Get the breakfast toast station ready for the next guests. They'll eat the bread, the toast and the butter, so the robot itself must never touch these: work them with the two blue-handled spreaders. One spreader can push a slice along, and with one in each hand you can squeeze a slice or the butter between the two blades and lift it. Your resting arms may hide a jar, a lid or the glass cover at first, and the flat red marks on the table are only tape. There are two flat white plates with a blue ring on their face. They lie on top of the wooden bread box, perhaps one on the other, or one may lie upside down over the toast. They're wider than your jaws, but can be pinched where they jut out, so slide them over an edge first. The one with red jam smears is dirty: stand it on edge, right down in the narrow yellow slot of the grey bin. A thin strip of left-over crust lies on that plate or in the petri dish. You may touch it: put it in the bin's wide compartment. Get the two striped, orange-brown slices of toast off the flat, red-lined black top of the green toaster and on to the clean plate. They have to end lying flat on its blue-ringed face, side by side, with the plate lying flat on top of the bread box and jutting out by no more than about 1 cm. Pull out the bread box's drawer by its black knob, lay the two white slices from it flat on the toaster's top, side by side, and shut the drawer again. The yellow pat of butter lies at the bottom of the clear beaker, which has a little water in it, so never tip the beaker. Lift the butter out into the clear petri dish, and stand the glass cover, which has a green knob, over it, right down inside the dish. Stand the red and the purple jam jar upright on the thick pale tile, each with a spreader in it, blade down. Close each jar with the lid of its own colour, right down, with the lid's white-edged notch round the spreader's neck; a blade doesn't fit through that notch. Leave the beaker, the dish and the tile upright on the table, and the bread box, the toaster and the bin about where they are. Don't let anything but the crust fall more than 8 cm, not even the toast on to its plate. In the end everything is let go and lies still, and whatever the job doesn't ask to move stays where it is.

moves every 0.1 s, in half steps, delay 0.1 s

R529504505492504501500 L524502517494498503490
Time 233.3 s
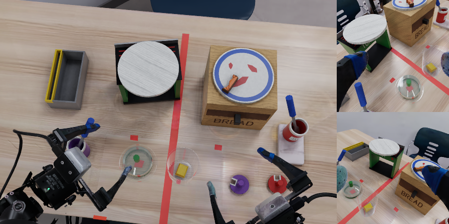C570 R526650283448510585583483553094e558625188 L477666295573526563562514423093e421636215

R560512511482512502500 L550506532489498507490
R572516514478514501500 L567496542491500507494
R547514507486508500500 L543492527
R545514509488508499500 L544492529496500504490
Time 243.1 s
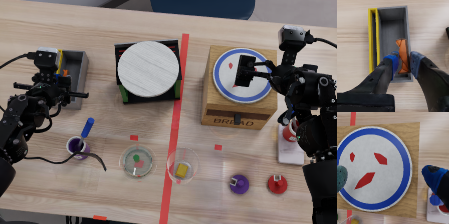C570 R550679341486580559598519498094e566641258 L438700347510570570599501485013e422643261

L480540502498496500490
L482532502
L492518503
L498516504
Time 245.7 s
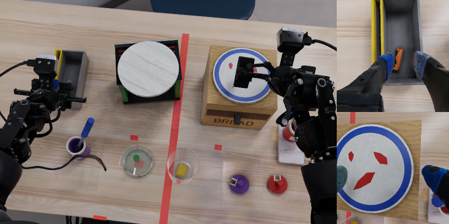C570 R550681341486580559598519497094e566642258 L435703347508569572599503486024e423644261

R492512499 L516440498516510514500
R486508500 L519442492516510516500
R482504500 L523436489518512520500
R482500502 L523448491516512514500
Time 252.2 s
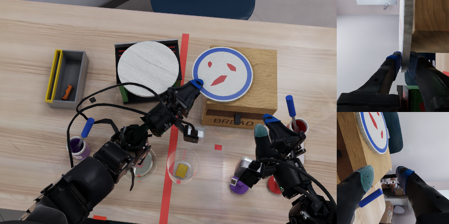C570 R547673312471520593518405526028e583629226 L521685337574500568500600500007e456656265

L498500502500500502494
L498502500500500502494
hold
L498496502
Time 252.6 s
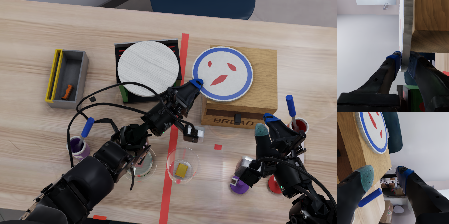C570 R547673312471520594518405526028e583629225 L521685337574500568500600500007e455656265

L498490502
L496474500
Re493510491 L500458498500498496494
Re493510489 L492448485493494489494
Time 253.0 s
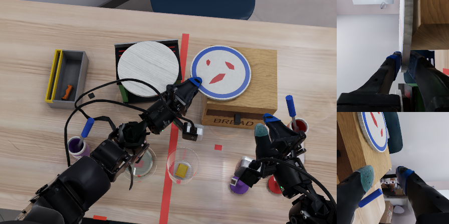C570 R547673312470520593517405526028e583629225 L520683338573504568497600498007e452656263

L483444474486488486494
L468440470482482480494
L464438468479480476494
R472494503504496498500 L465442478482482480494
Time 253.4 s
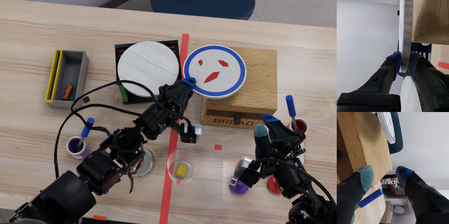C570 R547673312471520593518405526028e581631224 L514675333565508576507598483007e445657255

R442488507506494497500 L466450486484484484494
R428484506506494499500 L469456492486484486494
R427482511507494495500 L467458496486484486494
R429482514505496493500 L466460498484484484494
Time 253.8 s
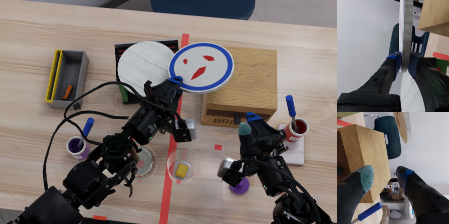C570 R537672313467518593513404523028e579635225 L508669331557513581517595473007e441657249

R431480516505498493500 L466460500486482486494
R431482516505500493500e459546509 L464462504488482485494
R427488517505500493500e449550510 L464464504486482486494
R432490518505502493500 L463466508486482487494
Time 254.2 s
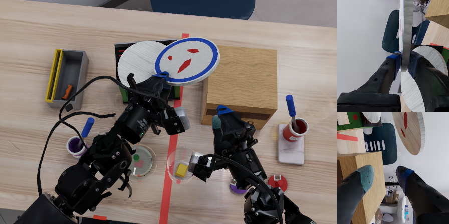C570 R522670315467517593507402521028e572643227 L501664332548519585528589464007e440657246

R436498518507502493500 L463466510488482485494
R434506518509502493500 L461470513486482486494
R437514515505504491500 L461470513486482486494
R439524515507504493500 L461472513488482485494
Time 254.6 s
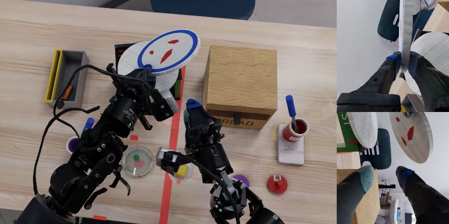C570 R507669319469513594501401514028e560652232 L491660334537529588540581457007e441658245

R439530513509504495500 L459472515488480485494
R443536511509504495500 L462476517488482487494
R447542510512504499500 L462474519488482487494
R451550508514506500500 L458476519488480485494
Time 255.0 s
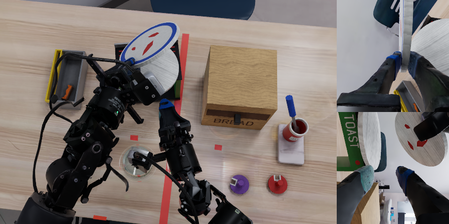C570 R496674321470506595499400507028e550656236 L484658337529535589550574454007e443658246

R454554505510506499500 L460478519488482485494
R472540515506504497500e465500544 L452482522486478484494
R489526527e484494550 L443484525482474482494
R501508524 L435490528480472482494e495490541
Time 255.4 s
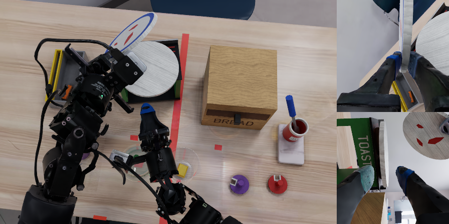C570 R487682324472499596499400499028e540658242 L473656341518546587565561454007e446659251

R503504508 L435496526480472482494e485486544
L432502524478472484494
Re504496514 L434508522478472482494
Re506496515 L436514520478472480494
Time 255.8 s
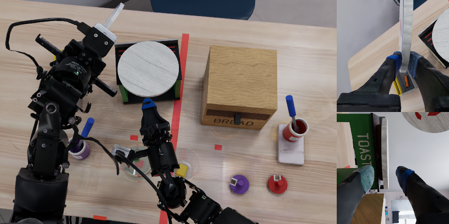C570 R488683325473500596499400499028e540657245 L461657345510558581577547457007e446657258

L436518518478472480494e486484534
R506502503 L437524513476474481494e477482531
R502502500 L433528512476474483494
L436534507476472483494
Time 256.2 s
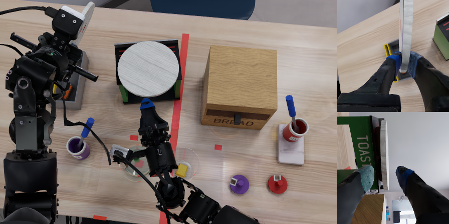C570 R487682325473499596499400499028e540657246 L449663347504571571589530465007e444654264

L438536505476472481494
L442540501476474481494
L441542497476476481494e472478519
L464528498484484488494e473482511
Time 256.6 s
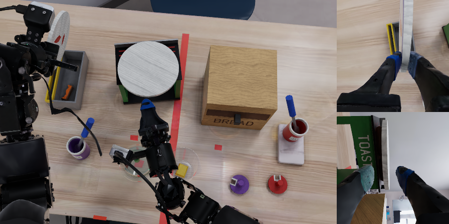C570 R487683325473499596499400499028e540657246 L436671347502582557596514477007e442651268

L465524496485486492494
L475526497487488489494
L471528493487488489494
L475522495489488491494
